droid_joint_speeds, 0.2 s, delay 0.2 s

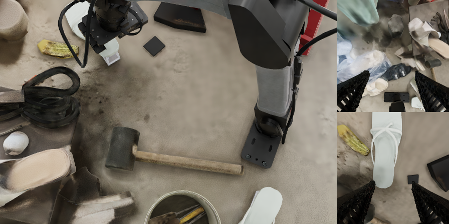R joints -2 109 87 -60 4 28, 386 -255 92, 13 -8 -99, -51 -86 0, 78. L joints 12 76 99 -85 6 10, 268 273 313, 48 0 -88, 1 -100 1, 94. Camera 148 27 761, 9 -24 -97, -92 -40 1

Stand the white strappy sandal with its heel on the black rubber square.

[0.05, 0.07, 0.06, 0.00, 0.03, 0.08, 0.17, 0.00, 0.00, 0.00, 0.00, 0.00, 0.00, 0.00]
